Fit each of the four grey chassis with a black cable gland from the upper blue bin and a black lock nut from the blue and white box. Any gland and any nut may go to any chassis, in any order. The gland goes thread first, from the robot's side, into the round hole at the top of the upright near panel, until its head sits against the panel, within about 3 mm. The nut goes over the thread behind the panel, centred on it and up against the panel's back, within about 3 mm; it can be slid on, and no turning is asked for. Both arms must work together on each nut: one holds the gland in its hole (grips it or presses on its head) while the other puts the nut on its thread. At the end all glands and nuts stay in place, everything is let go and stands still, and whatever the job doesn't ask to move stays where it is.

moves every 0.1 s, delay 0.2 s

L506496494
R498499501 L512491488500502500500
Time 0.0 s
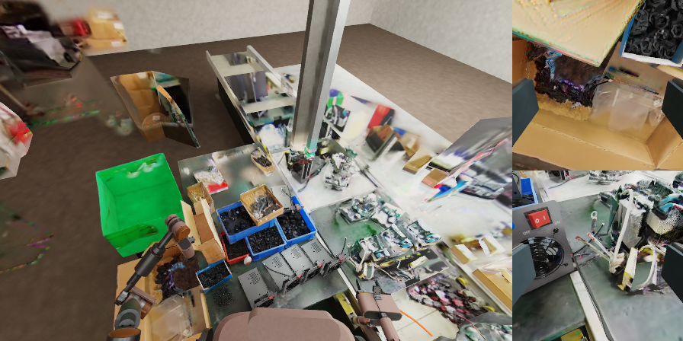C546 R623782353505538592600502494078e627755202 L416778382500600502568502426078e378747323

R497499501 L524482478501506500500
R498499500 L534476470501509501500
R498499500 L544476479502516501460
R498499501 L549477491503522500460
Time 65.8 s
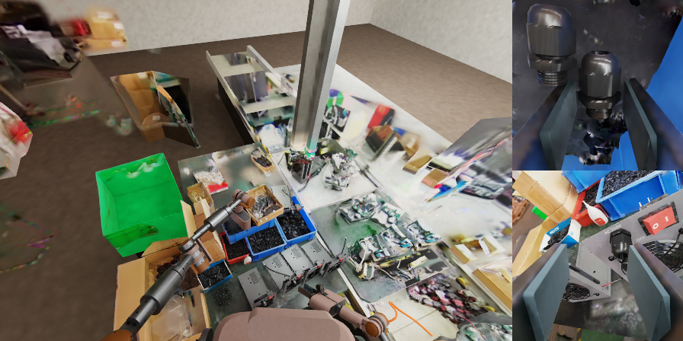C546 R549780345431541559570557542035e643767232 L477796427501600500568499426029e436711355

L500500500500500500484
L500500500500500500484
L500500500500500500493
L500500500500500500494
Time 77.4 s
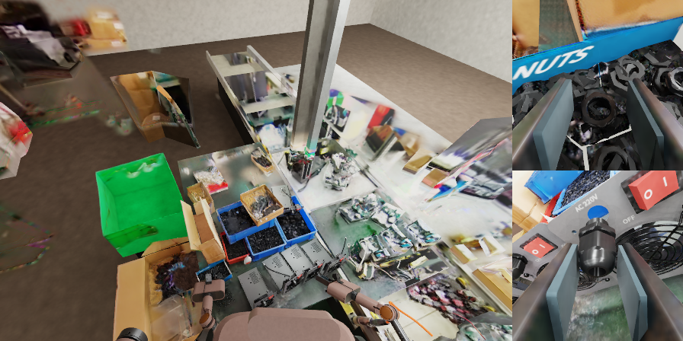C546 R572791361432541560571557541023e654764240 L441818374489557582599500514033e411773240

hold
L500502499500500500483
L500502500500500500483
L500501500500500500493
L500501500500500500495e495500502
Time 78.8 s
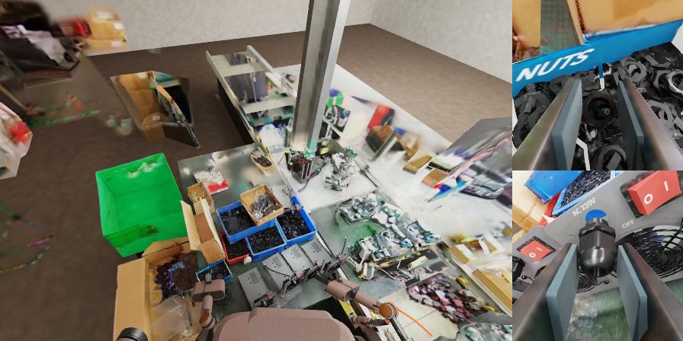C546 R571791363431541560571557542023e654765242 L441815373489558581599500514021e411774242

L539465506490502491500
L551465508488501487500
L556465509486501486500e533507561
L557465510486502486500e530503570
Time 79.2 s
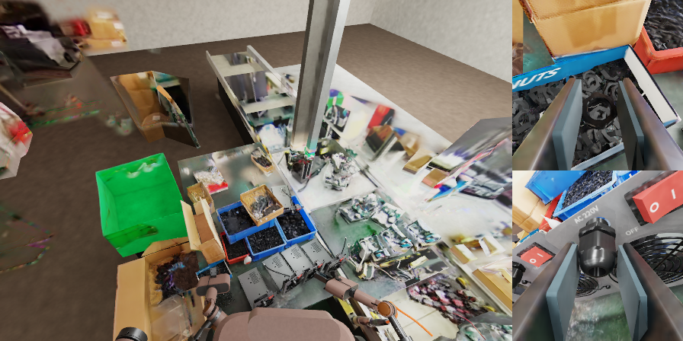C546 R570791364431541560570557542023e653765243 L452805373495568573599493513021e415776251

L556464511486502487500
L556465510486502487500
L557465509486502486500e537484563
L556466509485501486500e522480567
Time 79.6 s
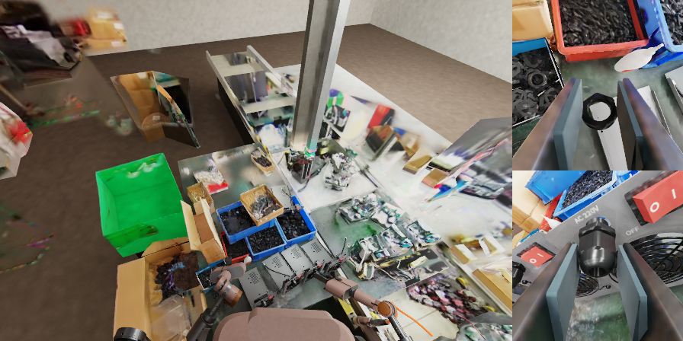C546 R570791364431541560570557542023e653765243 L478790375513584553596476514021e433775278

L555467510486502488500
L557476509485503487500
L558486508484503486500e497475557
L559496508483502486500e494475549
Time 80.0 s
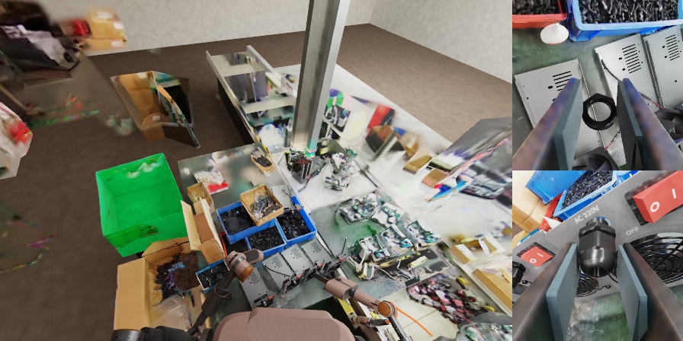C546 R570791364431541560570557542023e653765243 L499780376528589535591464519021e443768299

L559502508483503486500
L560505508483503485500
L561506508482502485500e497472538
L561506507482502486500e496467542
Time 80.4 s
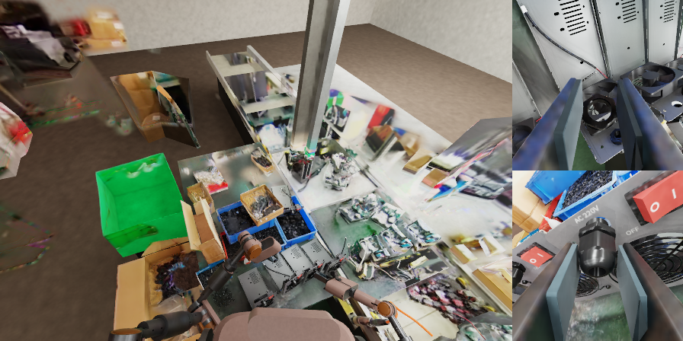C546 R570791364431541560570557542023e653765243 L524780377547587510584452526020e444758318

L559506508482502486500
L554509506484501487500
L548512505486501489500e503450540
L533520500491501494500e503460530
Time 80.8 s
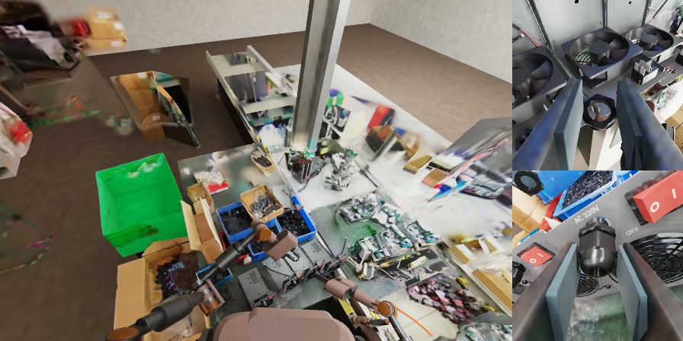C546 R570791364431541560570557542023e653765243 L553782379567573484572443540020e445744334

L518525500496499499500
L510521496
L507514493
L505506494
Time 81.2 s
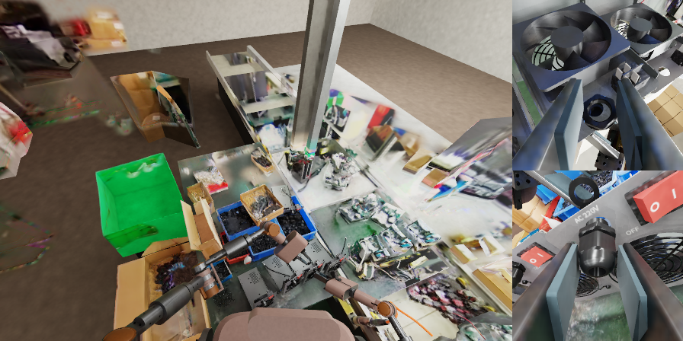C546 R570791364431541560570557542023e653765243 L562790378571567477569443545020e447732343

L503502496
L502501499
hold
hold
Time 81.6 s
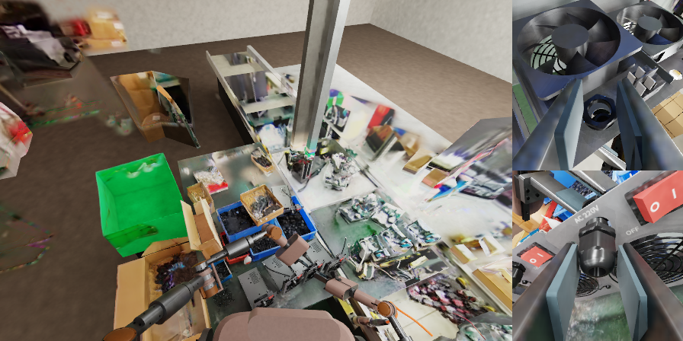C546 R570791364431541560570557542023e653765243 L564792376570567477569443545020e447731343

hold
hold
R500501500
R499501500
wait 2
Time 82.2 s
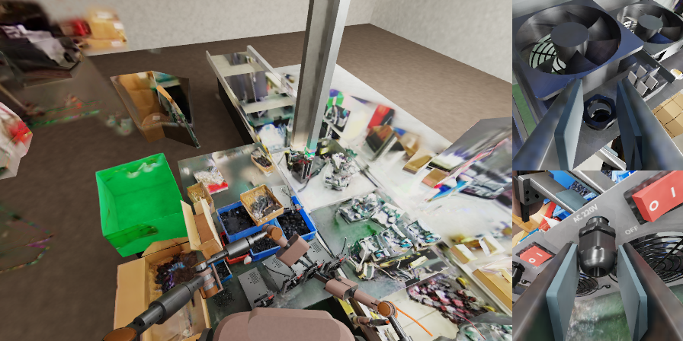C546 R570791364431541559570557542023e653765243 L564792376571567477569443545020e447731343

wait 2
R499500501
R499500502
R499500502
R499500502
R498500502
R498500503
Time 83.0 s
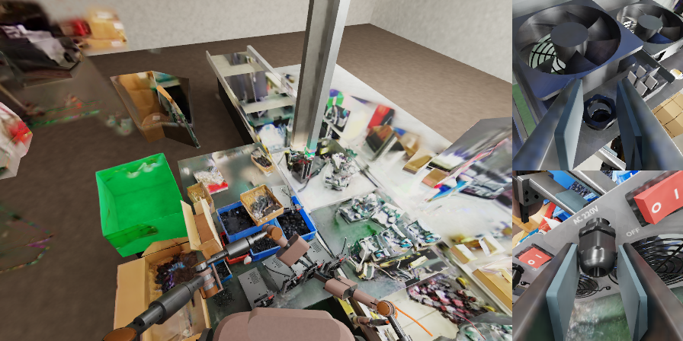C546 R570791364431541560570557542023e653766244 L564792376571567477569443545020e447731343

R498500503
R498500503
R498500503
R499500502
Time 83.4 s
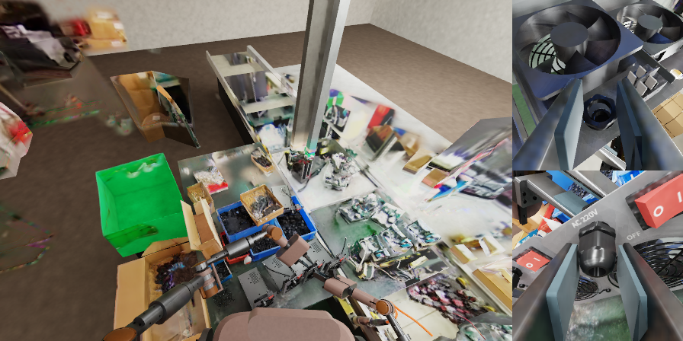C546 R569792365431541559570557542023e652766245 L564792376571567477569443545020e447731343

R499500501
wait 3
L501500499500501500500
L503500499501502500500
L502501500
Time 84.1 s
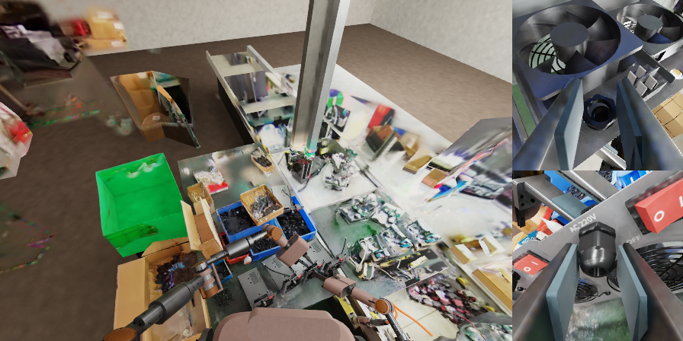C546 R569792366431541560570557542023e652766245 L565792376571567477569443545020e447731343

hold
hold
hold
hold
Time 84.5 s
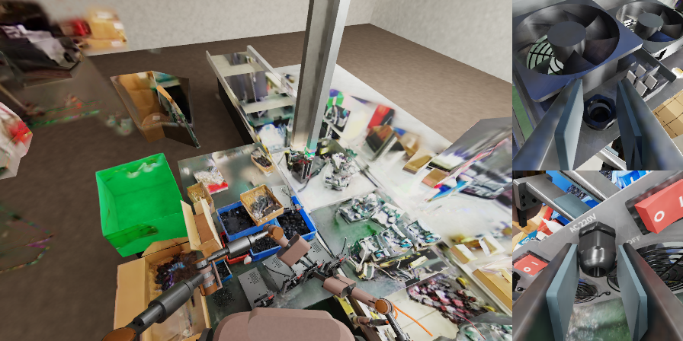C546 R569792366431541560570557542023e652767246 L565792375570567476570443543020e448728345

L500500499
L500501498
L500502498
L500502498
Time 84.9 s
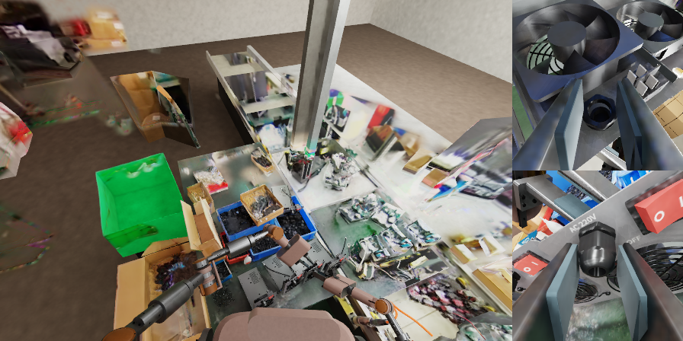C546 R569792366431541560570557542023e652767246 L565792375570567476570443543020e448728345

L500502498
L499501498
L499501498
L500501498e502505496
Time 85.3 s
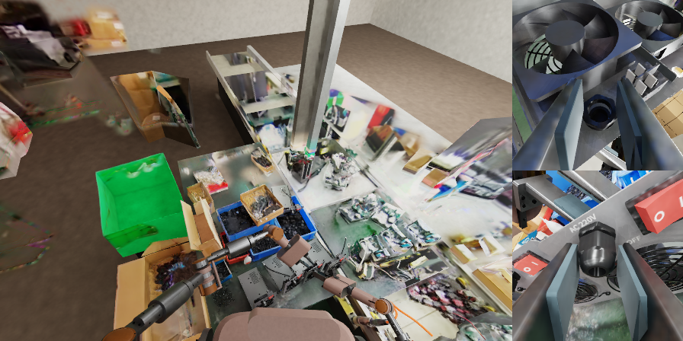C546 R569792366431541560570557542023e652767246 L566792375570567477569442543020e447729345

L501501498e503505496
L502500497
L501500496
L500500500
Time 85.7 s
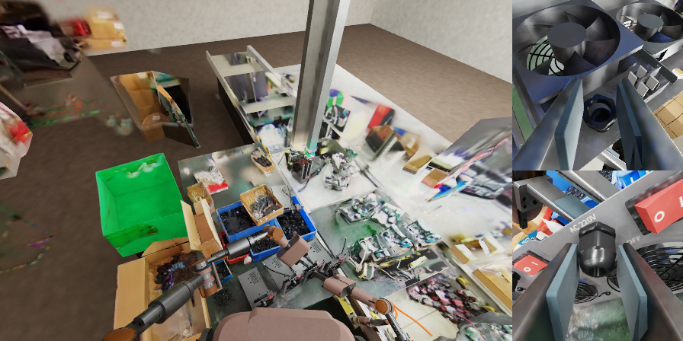C546 R569792366431541560570557542023e652767246 L566792375570567477569442543020e447730344

L500500500
hold
hold
hold
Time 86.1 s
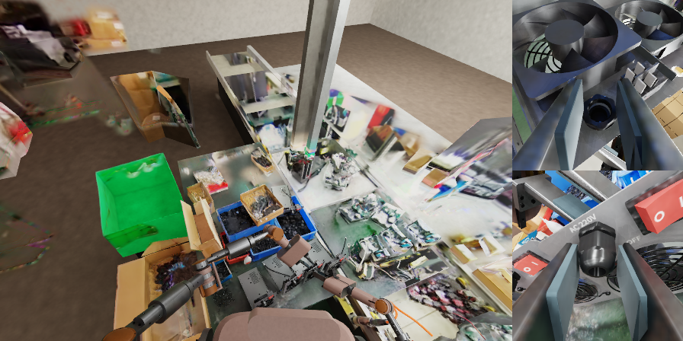C546 R569792366431541560570557542023e652767246 L566792375570567477569442543020e447730344

L499500499
L498500499
L497500499e499510494
L497500500e500512492
L498500500
L499500499
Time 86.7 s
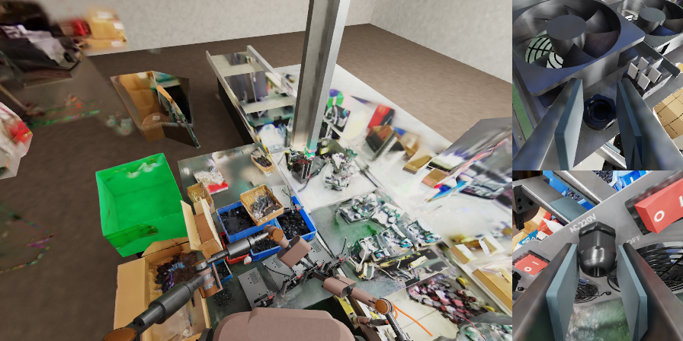C546 R569792366431541559570557542023e652767246 L565792374570567476570442543020e447731344

L501500498e500505497
hold
L501500498
L501500498
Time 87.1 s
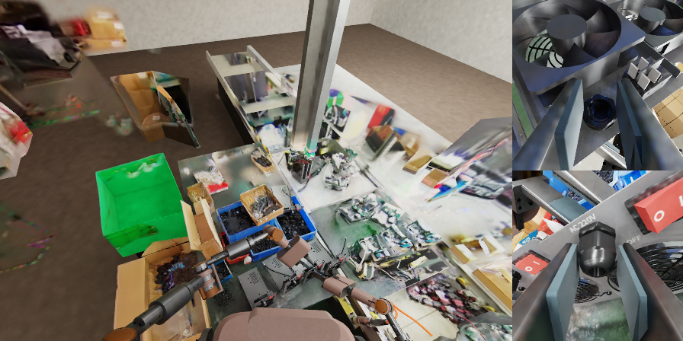C546 R568792366431541559570557542023e652767246 L565792374570567477570443543020e447732343

hold
L501500499
L501500498
L501500498
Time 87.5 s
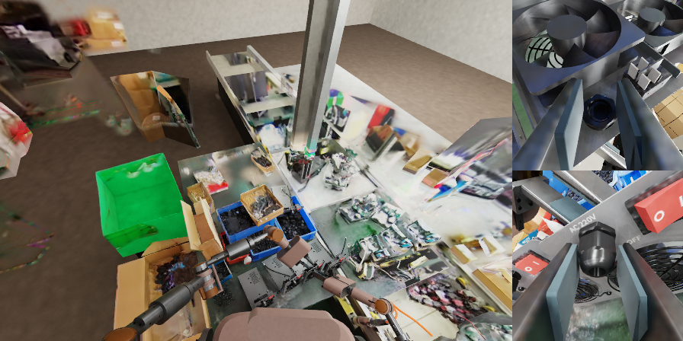C546 R568792366431541559570557542023e652767246 L565792374570567477570442543020e447732343

L501500498
L501500498
L500500498
L500500498
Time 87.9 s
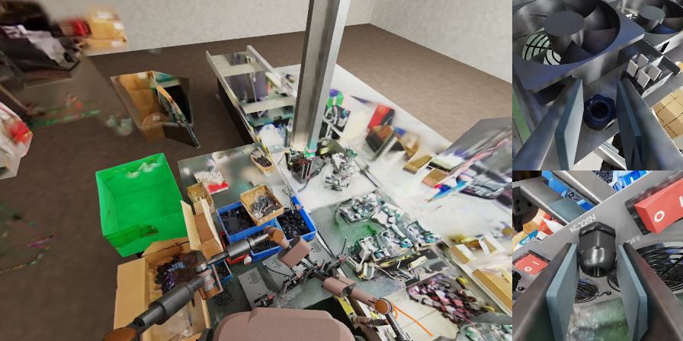C546 R569792366431541559570557542023e652767246 L566792373570567477569442543020e447732343

L501500498
L502500498
L501500497e500505496
L501501497e500506496
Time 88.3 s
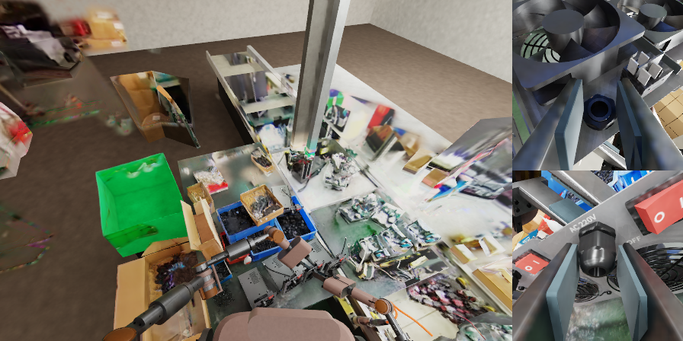C546 R568792366431541559570557542023e652767246 L566792373570568477570443543020e447732343

L501500497
L501500498
L500500500
hold
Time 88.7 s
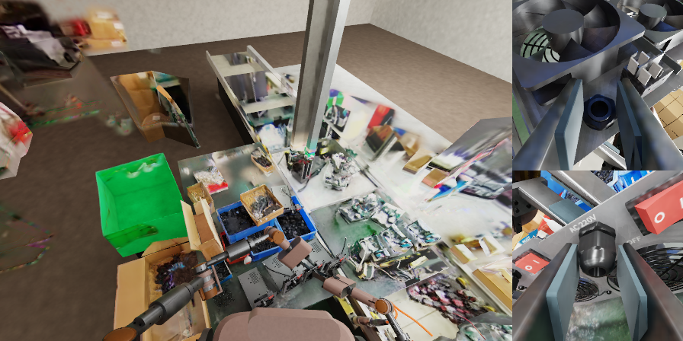C546 R568792366431541559570557542023e652766246 L566792373570568477570442543020e447733342

L500499499
hold
hold
L500500499500500500514
L500500499500500500509
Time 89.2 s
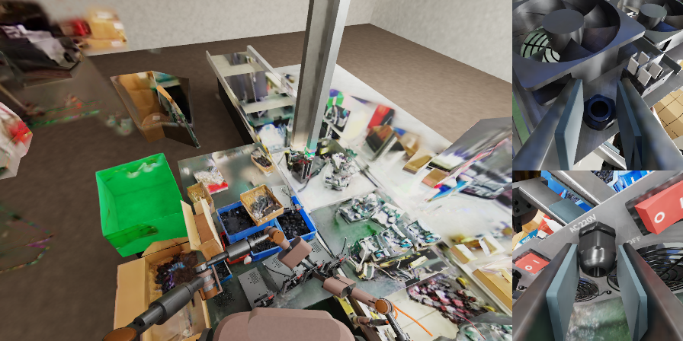C546 R568792366431541559570557542023e652766246 L566792373570568477570443543020e447732343

hold
hold
hold
hold
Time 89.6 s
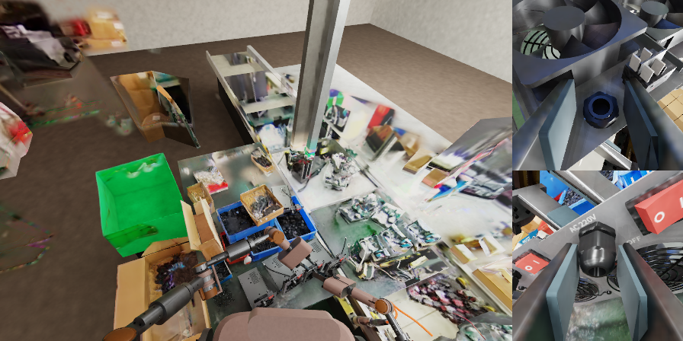C546 R568792366431541559570557542023e652767246 L566792372570568477570443543029e447732342

hold
R500500500500499500514 L498498501
R500500500500499500513 L496497501
R501499500500500500505 L489490503
R501499498 L482484505501501501500e485507500
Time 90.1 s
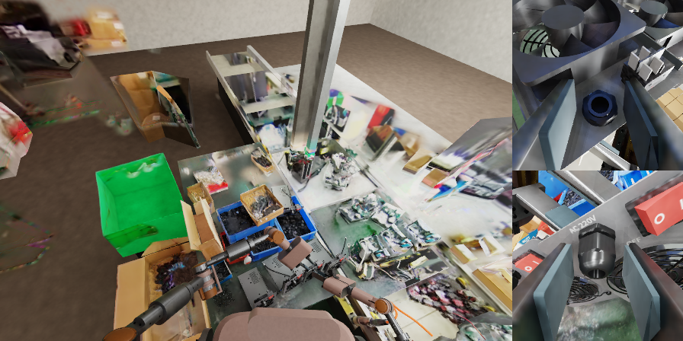C546 R568792366431541559570557542033e652766246 L566791372570567477570443543029e446733343

R505498493 L470480513505506502504e484500504
R509498489 L462477521508511503500
R513493486 L453479530511515505500
R514488484 L449479535514518506500
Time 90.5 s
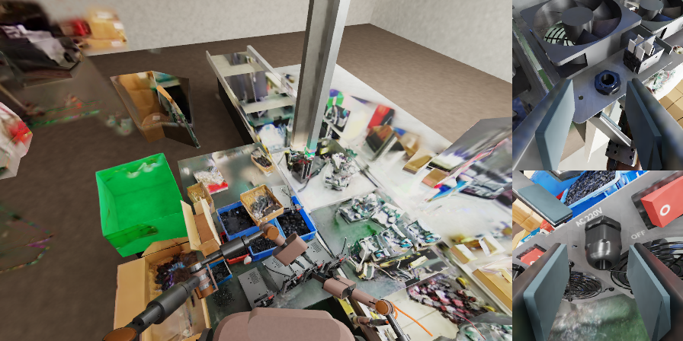C546 R569791364430541559570558542035e653766244 L557785374567570475574442535032e441732345

R512479487 L447479537514518507500
R509474491 L447479536514519507500
R505477495 L447480536514519507500e495470512
R503484497 L447481536514518507500e496473510
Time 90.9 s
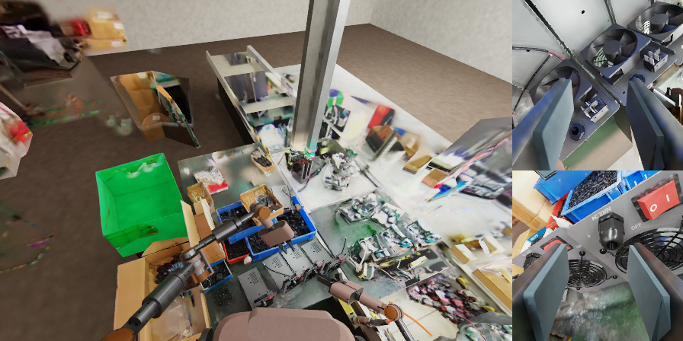C546 R573785358430541559570558542035e658762239 L537777388554580473583444502033e437720352

R502493499 L447487536514517508500
R501498500 L446494535514516509500
L443500536514515510500
L442504536514514510500
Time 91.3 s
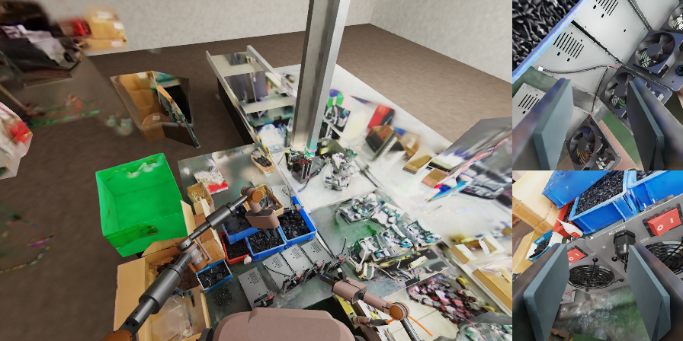C546 R574779357430541559570558542035e660760239 L517771403540589478583455468033e434709356

L442505536514514510500e487499501
L441506535514515511500e486505500
L446507534514514510500
L449510533514514510500
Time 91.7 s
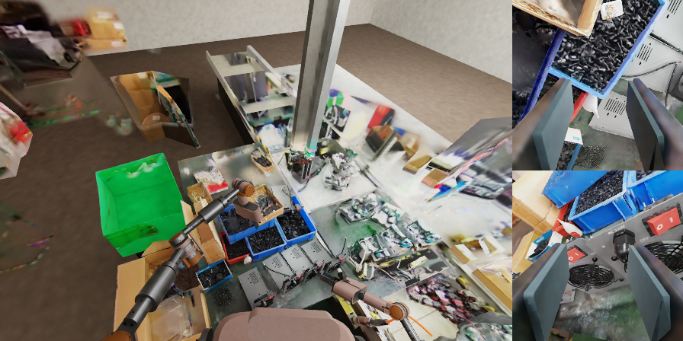C546 R574779357430541559570558542035e660760239 L493773419523597491577477441033e428705358

L465518528513513511500
L481526523511512511500e508517495
L495527514508509508500e515520494
L502525506504504505500
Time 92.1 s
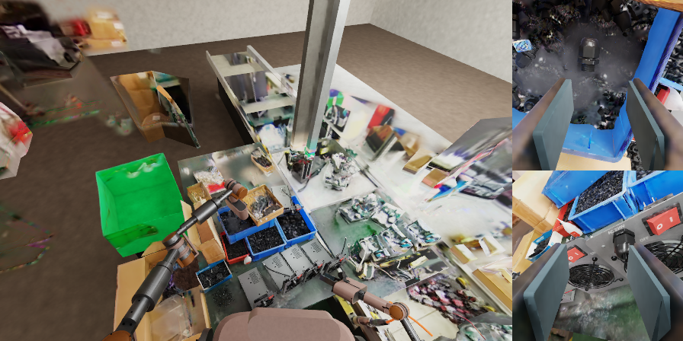C546 R574779357430541559570558542035e660760239 L477778432509599508565500424033e423707358

L502515502502502502500
L500508501
L499503500e504506498
Le504505498
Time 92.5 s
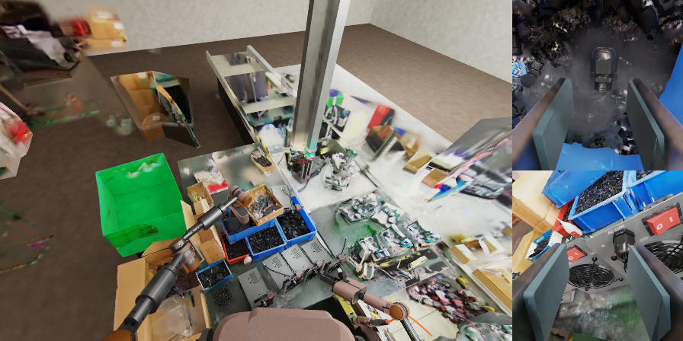C546 R574779357430541559570558543035e660760239 L477786435504599514560508421033e428712356

hold
hold
hold
hold
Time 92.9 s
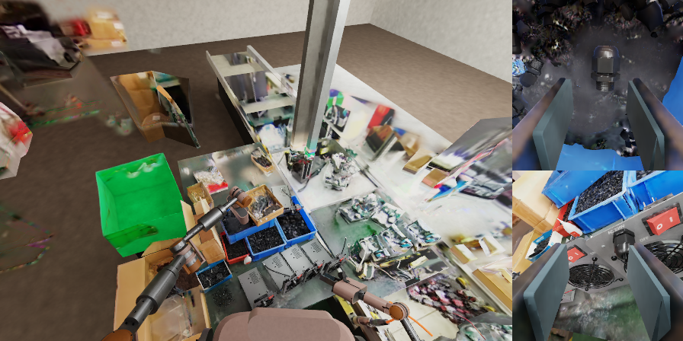C546 R574779357430541559570558543035e660760239 L476787435503599514560509421033e428714356

L500508501
L500516502500501500500
L500517500
L501513498
L501510498
L501509499
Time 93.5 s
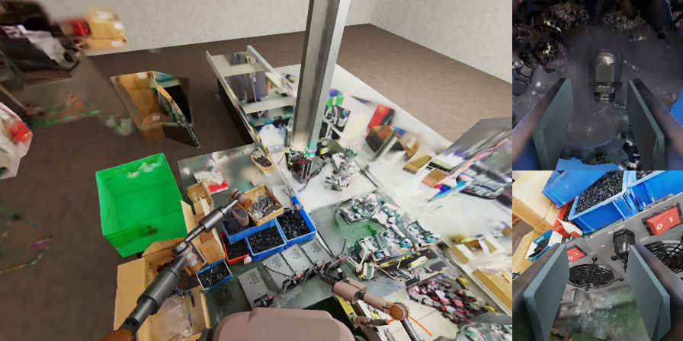C546 R574779357430541559570558543035e660760239 L477792435504599514559509420033e429715355

L501508500
L500508500
L500505500
hold
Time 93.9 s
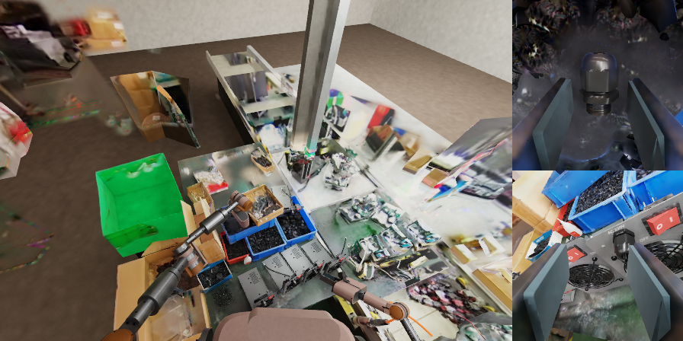C546 R574779357430541559570558543035e660760239 L477795435504599514559509420033e430716355

hold
hold
L500500500500500501479
L500500500500500500479
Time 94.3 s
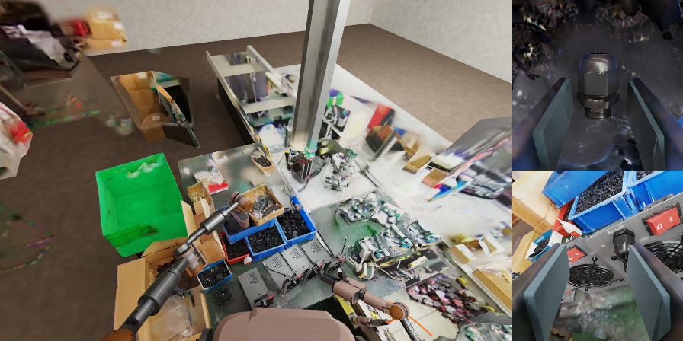C546 R574779357430541559570558543035e660760239 L477796435504599514559509420033e430716355

L500500499500500500492
L501499500500500500493
L500500500500500500493
hold
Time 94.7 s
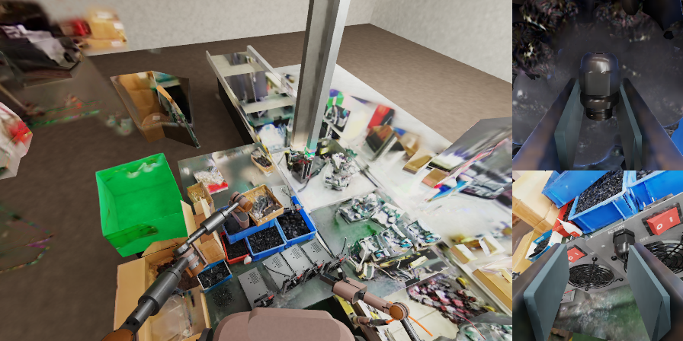C546 R574779357430541559570558543035e660760239 L477796434504599514559509420020e430716355

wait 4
R492496502 L500493500
R485492505 L499485500
R471482509 L501474497502502499490
R460476512 L503465495503505499490
R453476514502498500500 L508462485509514497490
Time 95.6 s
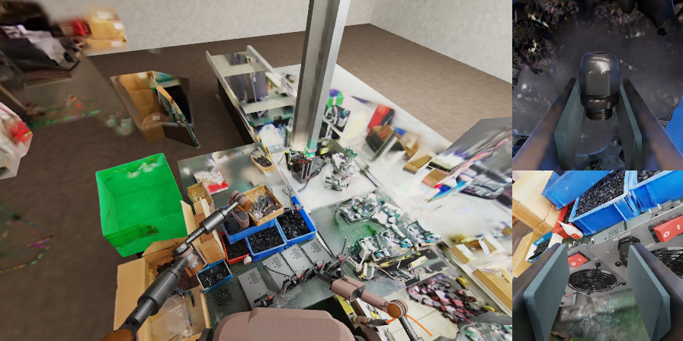C546 R571777359431542559570558542035e657763243 L477792434504599514559509420020e428717355

R451480515 L513462475514521496490
R448486516 L515465466517526495490e454537479
R446491516 L517465464519529495490e460536476
R445494516 L519468463519529494490
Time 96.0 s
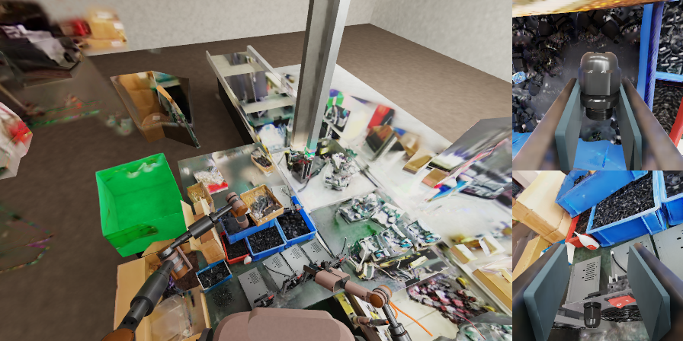C546 R553770365430541558570557543035e644771256 L481777427513596526540519410020e413722352

R445495515 L519469464519529495490
R447495515 L518482468519528497490
R448495514 L519493473520528498490e478529471
R461495511 L518504475520527499490e483534467
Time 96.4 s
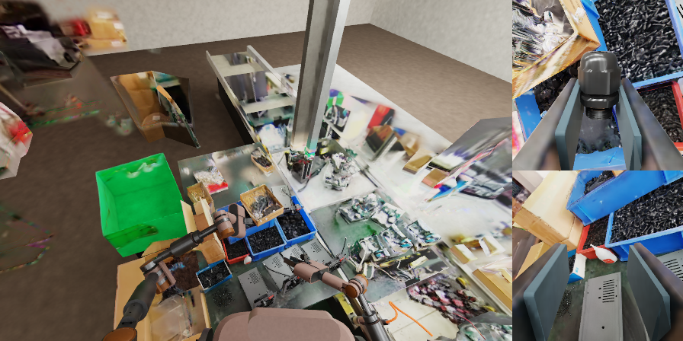C546 R532768373430541558570557543035e625776268 L489763413536584542503543410020e397733344

R472496507 L519511476520526498490
R487499503 L519511478520527498490
R496500501 L518512478520527499490
L519510478517523500490e491518476
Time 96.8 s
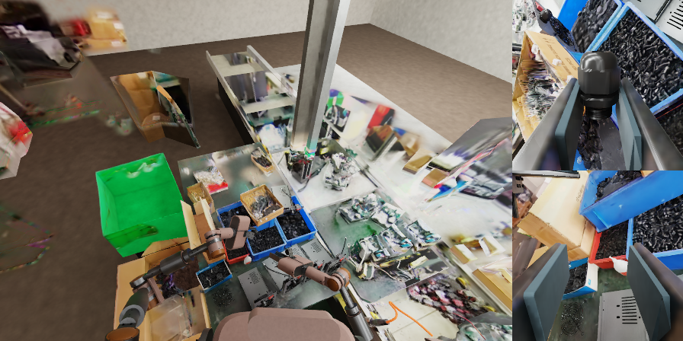C546 R518767377429541558569558544035e613776275 L497763403556568547472569433020e388743333

L520509477514520500490e500519480
L525504478507513499490
L525501480502508500490
L521499485501505500490
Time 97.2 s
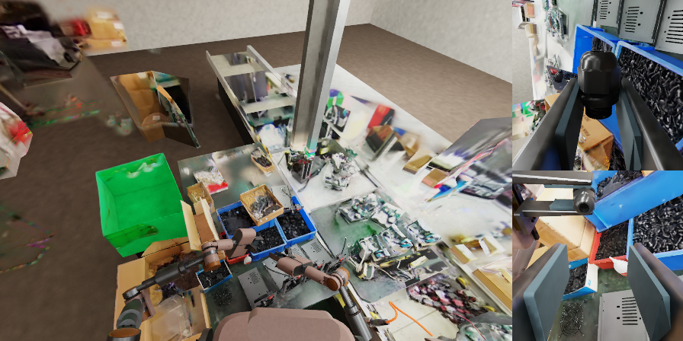C546 R517767377430541558569558544035e613776275 L505767393571558541455581463020e383749325

L515498490500503500490e520516492
L507499495e516515491
L503499498
hold
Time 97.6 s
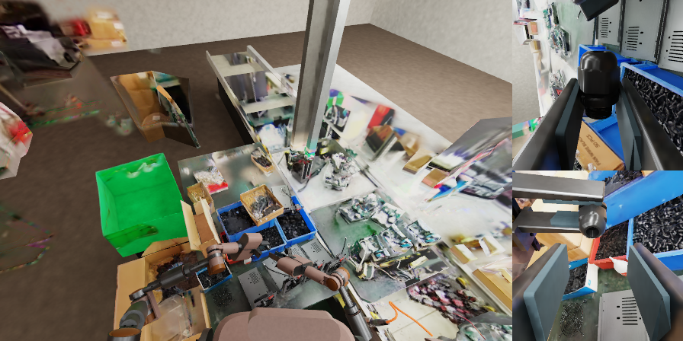C546 R517767377430541558569558544035e612776275 L512767388573557536452582468020e388752325

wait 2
R494499504
R489498508500499501500
R488498511
R490500513
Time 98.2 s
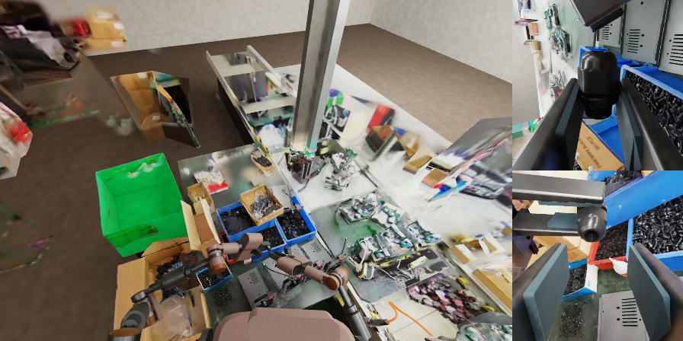C546 R516767378430541558569558543035e612776276 L513767388574557536452582468020e389753324

R493500510
R495499507
R497499503500500500477
R499499501501500500477
